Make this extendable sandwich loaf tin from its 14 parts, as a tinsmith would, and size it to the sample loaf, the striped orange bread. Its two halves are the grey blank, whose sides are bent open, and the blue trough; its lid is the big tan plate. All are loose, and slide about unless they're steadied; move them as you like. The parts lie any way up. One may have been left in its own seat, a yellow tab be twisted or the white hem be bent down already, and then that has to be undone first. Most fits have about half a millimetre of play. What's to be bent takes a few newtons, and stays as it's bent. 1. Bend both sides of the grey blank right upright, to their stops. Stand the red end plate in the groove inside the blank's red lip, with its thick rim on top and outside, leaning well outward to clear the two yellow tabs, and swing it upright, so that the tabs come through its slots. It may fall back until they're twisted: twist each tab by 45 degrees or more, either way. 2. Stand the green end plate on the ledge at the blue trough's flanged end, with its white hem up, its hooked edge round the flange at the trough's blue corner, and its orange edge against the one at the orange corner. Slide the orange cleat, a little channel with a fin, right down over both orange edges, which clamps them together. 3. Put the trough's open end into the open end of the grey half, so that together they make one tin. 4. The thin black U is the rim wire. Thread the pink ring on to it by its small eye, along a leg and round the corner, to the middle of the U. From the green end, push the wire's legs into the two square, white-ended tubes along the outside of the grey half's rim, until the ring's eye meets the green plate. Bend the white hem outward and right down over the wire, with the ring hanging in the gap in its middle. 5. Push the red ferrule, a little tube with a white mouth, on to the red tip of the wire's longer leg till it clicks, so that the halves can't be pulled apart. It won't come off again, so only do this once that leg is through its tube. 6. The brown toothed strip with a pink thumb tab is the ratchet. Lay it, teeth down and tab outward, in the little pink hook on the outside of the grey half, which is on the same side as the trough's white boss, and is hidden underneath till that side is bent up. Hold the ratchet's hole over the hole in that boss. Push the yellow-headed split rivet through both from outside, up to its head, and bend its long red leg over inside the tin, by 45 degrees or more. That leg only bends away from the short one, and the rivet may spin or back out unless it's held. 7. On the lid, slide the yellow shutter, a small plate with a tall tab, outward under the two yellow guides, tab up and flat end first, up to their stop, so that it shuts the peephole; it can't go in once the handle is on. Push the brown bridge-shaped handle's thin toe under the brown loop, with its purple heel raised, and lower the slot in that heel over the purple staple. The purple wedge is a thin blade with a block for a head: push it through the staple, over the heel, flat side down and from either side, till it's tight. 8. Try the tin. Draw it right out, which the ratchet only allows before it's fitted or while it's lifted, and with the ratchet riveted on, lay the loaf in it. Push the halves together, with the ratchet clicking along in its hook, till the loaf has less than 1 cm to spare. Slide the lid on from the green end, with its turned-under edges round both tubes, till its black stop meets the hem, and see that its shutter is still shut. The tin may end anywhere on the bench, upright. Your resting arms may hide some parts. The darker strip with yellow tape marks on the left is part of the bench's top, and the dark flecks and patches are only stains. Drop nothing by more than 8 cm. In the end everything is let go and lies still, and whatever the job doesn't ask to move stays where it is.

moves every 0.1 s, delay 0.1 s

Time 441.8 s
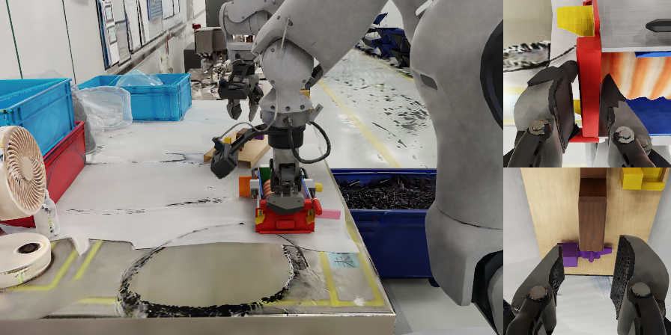C522 R494579525497600497405498532036e556470519 L514589419502600501496499600014e554474372

hold
R499509500
R499516500
R501519500
R502515499
R501512498
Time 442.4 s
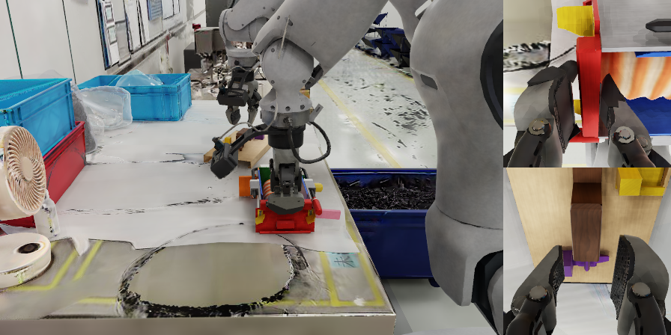C522 R493584526497600498405497532036e555472520 L514589419502600501496499600014e554474372

R501510498e496506511
R501509498e497506512
R501508497499500499500
R501508498
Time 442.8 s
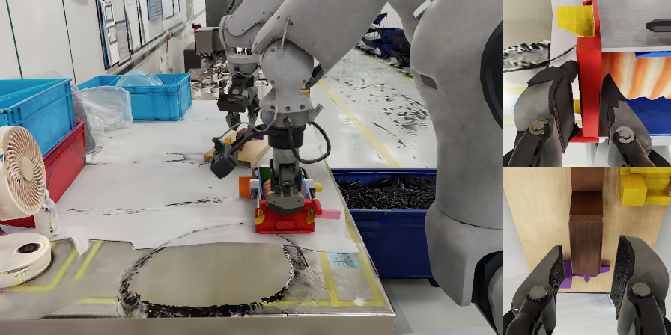C522 R493587526497600498405498532036e553474522 L514589419502600501496499600014e554474372

R501506499
R501506499
R500506498e498504509
R501505498500500500464e499503508
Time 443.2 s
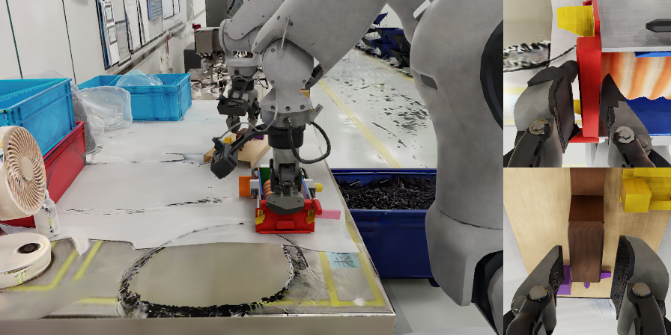C522 R493589526497600498405498532036e553475522 L514589419502600501496499600014e554474372

R501503497499500500464
R501502498499499500477
R501502499500500500478
R501502499500500499478
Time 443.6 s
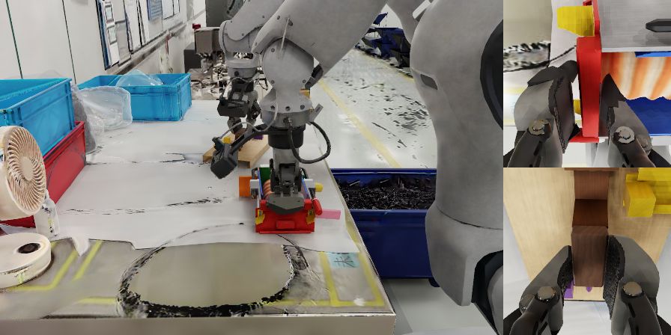C522 R493590526497600498405497531023e553475524 L514589419502600501496499600014e554474372

R501502499500500499478
R501502499
R501501499
R501501499
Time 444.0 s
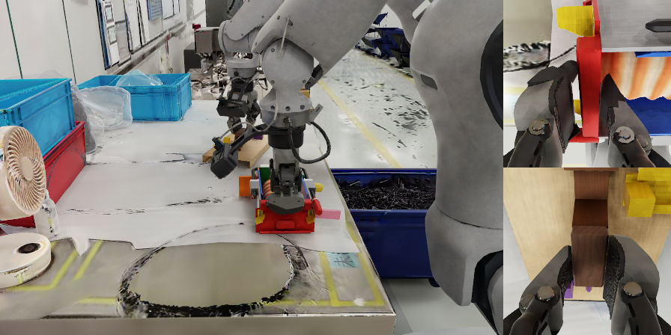C522 R493590526497600498405498531023e552476524 L514589419502600501496499600014e554474372

R501502499
R501501499
R501501499
R501501499
R501501499
R501501499 L500501501500501500514
R501501499 L500501501500501500513
R501501499 L500501501500501500511
R501501499 L497498500
R501501499 L497498500
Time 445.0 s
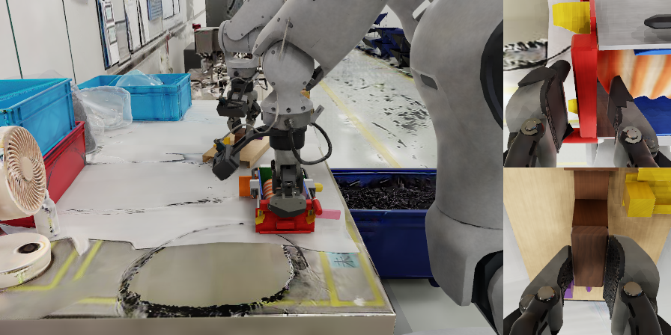C522 R493590526497600498405498531023e552476524 L515590419503600501497499600025e554474372

R501501499 L498499500
R501501499
R501501499
R501501499
R501501499 L499487500
R501501499 L499475500
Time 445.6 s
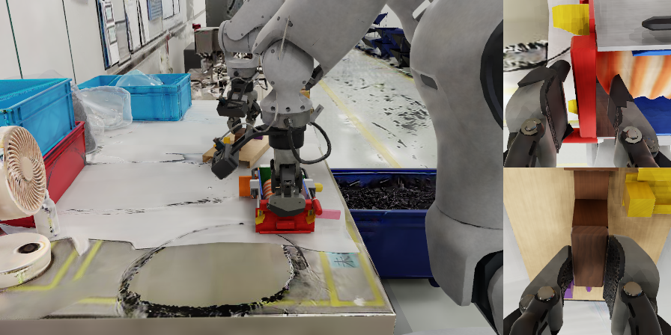C522 R493590526497600498405498531023e552476524 L515588419503600501497499600025e555473373

R501501499 L498481500
R501501499 L499493500
R501501499
R501501499
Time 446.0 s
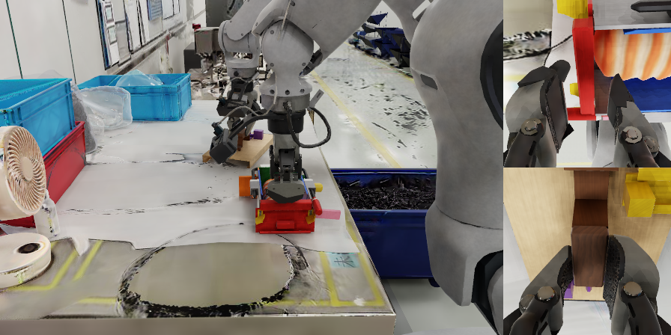C522 R493590526497600498405498531023e552476524 L514583419503600501497499600025e557471372

R501501499
R501501499
R501501499
R501501499
R501501499 L500505499
R501501499 L501509499500499501500
R501501499 L501510499
R501501499 L502509499
R501501499 L501508499
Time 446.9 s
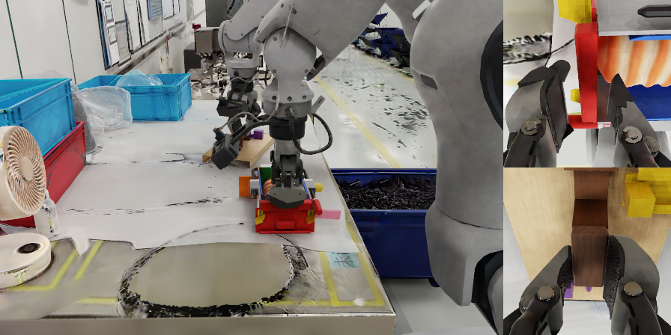C522 R493590526497600498405498531023e552476524 L514586419501600501497499600025e556472372

R501501499 L501506500
R501501499 L501506501
R501501499 L501507501
R501501499 L501506501
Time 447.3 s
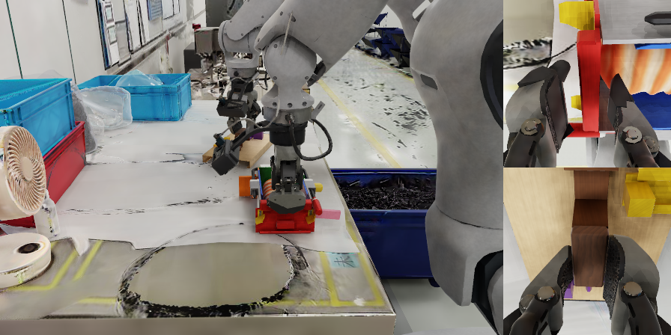C522 R493590526497600498405498531023e552476524 L515588419501600501496499600025e555473372

R501501499 L501504500499500500474
R501501499 L500502500499500500474
R501501499 L500501500500500500486
R501501499 L501501500500500500487
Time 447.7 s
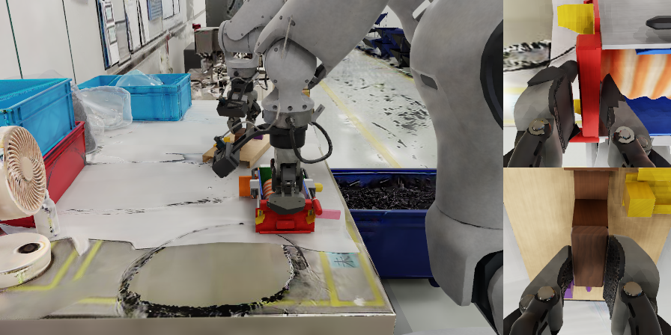C522 R493590526497600498405498531023e553475524 L515589419501600500496500600014e555473372

R501501499 L501501500500500500487
R501501499
R501501499
R501501499
R501501499
R501501499
R501501499
R501501499
R501501499
R501501499
R501489499 L497493502
R501476498 L493484503500502500490
R505473487500496501490 L488481505
R509477477500492502490 L484482508501502501490
R511485477500493501490e513488501 L487487507
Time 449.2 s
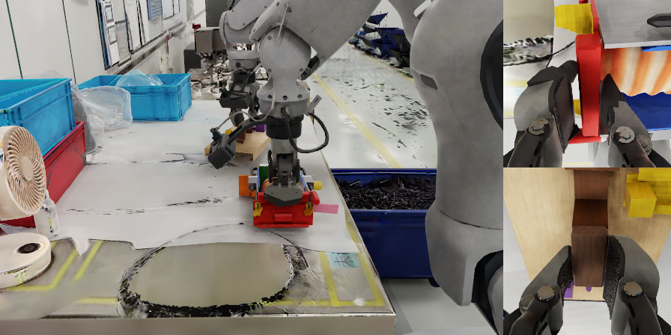C522 R497583521499600498404499527023e556471523 L512584420503600500498500600014e555472374

R510487476500493501490e512489501 L486492508501503502490
R513488472499492501490 L484496509500504501490
R515489470499491500490 L483497510500504501490
R513489473499492501490 L486501508e492508504
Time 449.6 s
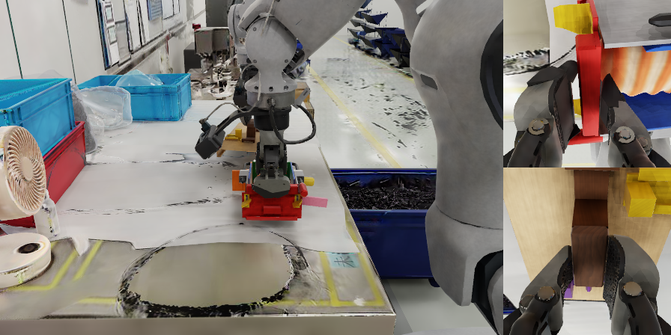C522 R502579511499600498401499516023e561467521 L507583422502600499503501600014e554473377

R511490476500493501490 L489503507501502501490e493509501
R509491479500494501490 L491504506
R507492483500495501490e506495502 L492503506
R505493487500496501490e505497505 L494502505501501500490
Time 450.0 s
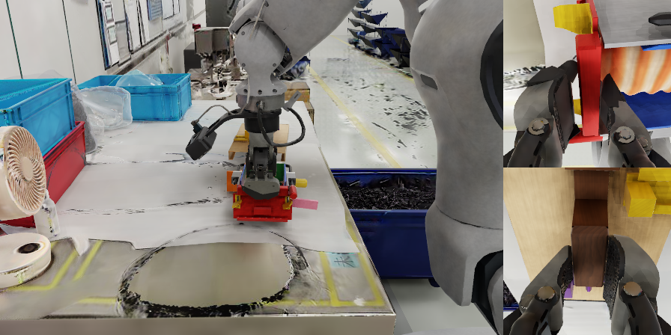C522 R506577503499600498400499508023e564464518 L504585424502600500504500600014e551476378

R502495491 L495501504
R500497496 L495503503
R499497499 L495505503500501501490
R498497499 L495505503
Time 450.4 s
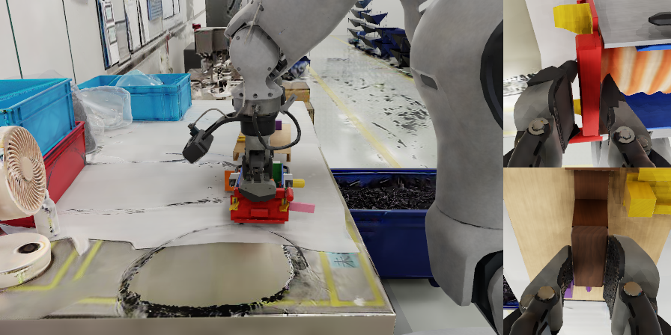C522 R507576501499600498400499506023e564464519 L503587424502600500505500600014e550477379

R498497499 L495504503
R498497499e500501509 L496504503501501501490
R498498500e499502510 L496505503
L496505502500501500490
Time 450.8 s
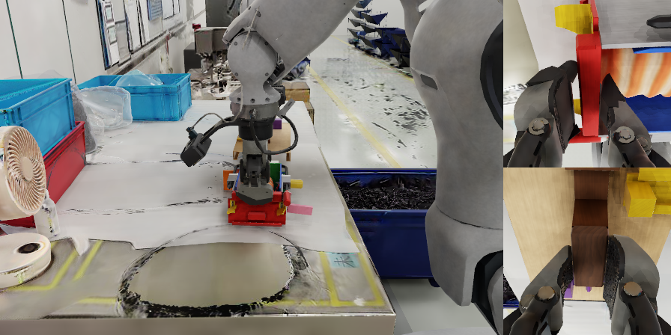C522 R507575501498600498400498506024e564464520 L502588425502600500506499600014e549479380

L497503502
L499502502
hold
hold
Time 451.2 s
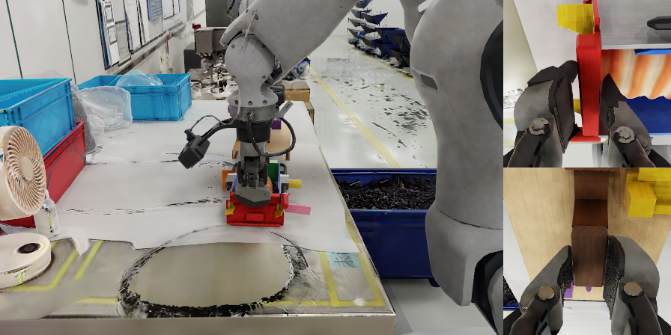C522 R507575501498600497400499506024e564464521 L501589425502600500506500600013e549479381

hold
hold
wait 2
R500501495 L499501501500501500514
R500501491 L499501501500501500513
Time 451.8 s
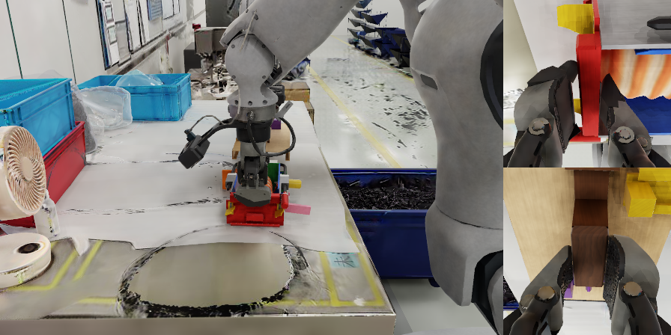C522 R507576500498600497400498506024e564464521 L501589425502600500506500600014e549479381

R500502488 L500501501500500500511
R499502489500499500490
R499503489e495504499 L499489500500501501500
R500502489e495504499 L499479500
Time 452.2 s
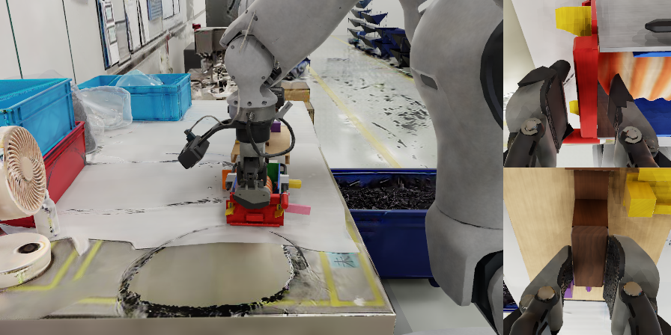C522 R506576496498600498400498505024e563464519 L502588426502600500507500600025e549479380

R501501492 L493477498504504505500
R500501497 L488482495508508508500
L486486493509510509500
L485489492509511510500
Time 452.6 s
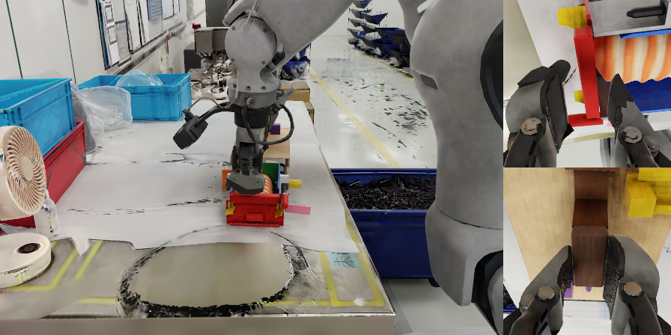C522 R506577494498600497400498505024e562465519 L497581425493599510518492598025e553476374

L486491493510511511500e510504468
Re498502506 L487493492510510510500e510507468
Re498503508 L489495494511511510500
L489497494510511510500
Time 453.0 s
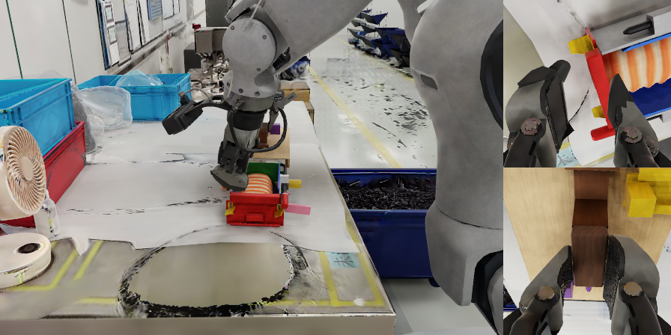C522 R506577494498600497400498505024e562465520 L491577423481594527537482591025e556477363

L491500493510510510500
L492502493510510510500
L495503493509511509500
L496503493509511510500
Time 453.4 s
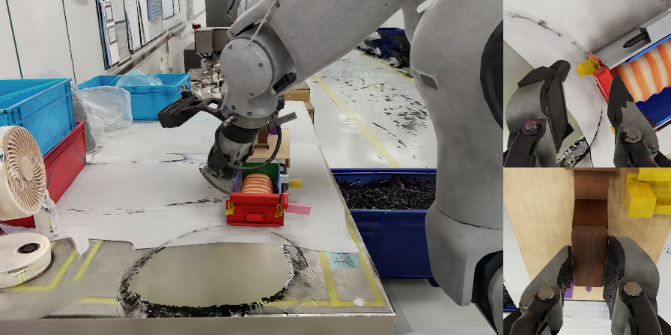C522 R506577494498600497400498505024e562466521 L488577421474586544555476580025e559482353

L497503494510510510487e507519477
Re498503507 L499505494510510509487e507521477
Re498503508 L501505495510511510485
L501504495510511510492
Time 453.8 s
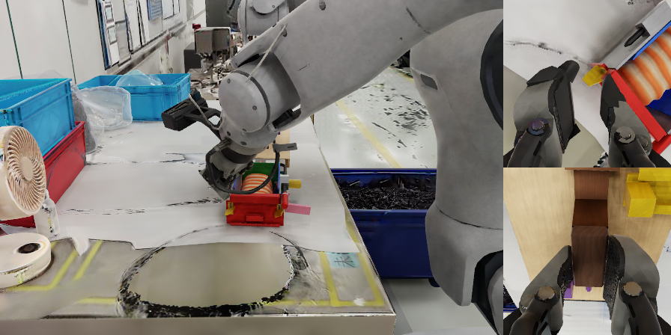C522 R506577494498600497400498505024e562466522 L487578420471574561571475565009e561488345

L504505495510510510491
L504506494510510510500
L508507495510511509500
L508507495510510510500
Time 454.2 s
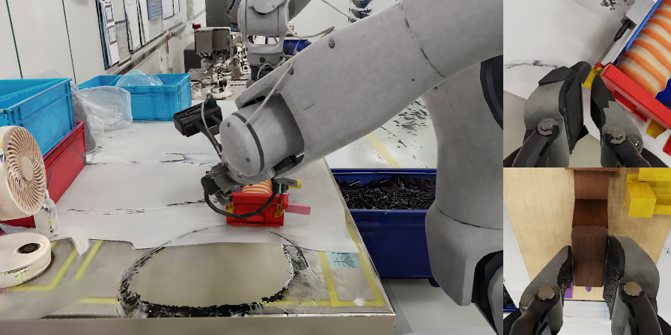C522 R506577494498600497400498505024e561467523 L489579419473559576585477548000e562496340

L510508497510510510500
Re498503507 L511510497509511510500
Re498503508 L512512497509511510500
L513514496510511509500e500531495
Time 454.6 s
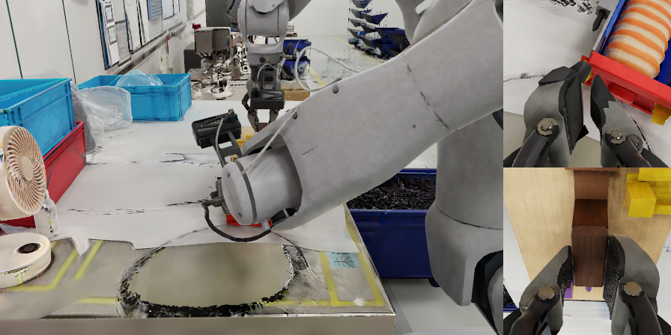C522 R506577494498600497400498505024e561467524 L494582419479543588594486530000e562506337

L514516497510510509500e498532497
L513517498510509509500
L513518501508509508500
L510518503506507506500
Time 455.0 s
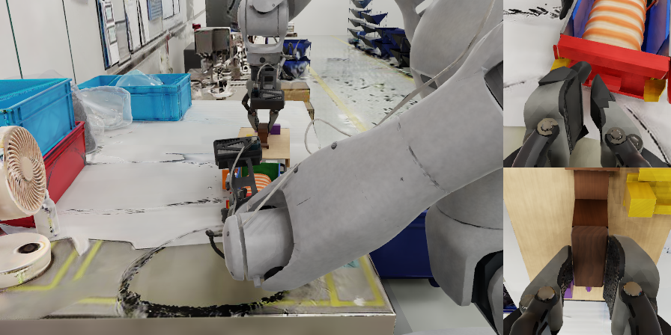C522 R506577494498600497400498505024e561467525 L500588418488528595599495514000e561516337

L506512503503504504500
L502509505
Re498503506 L499506507501501501500
Re498503507 L500506507
